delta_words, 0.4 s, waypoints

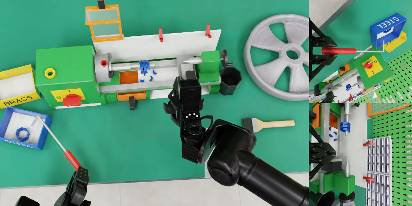R 67 956 412, -10 43 90, 99 1 10, 0. L -199 1013 171, 6 47 88, 55 -75 37, 18. Camera 1089, 0 94 35, 100 0 0

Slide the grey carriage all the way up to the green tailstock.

R right 3 up 3 near 6 cw 1 L right 1 up 13 near 1 tipaway 0 close 18
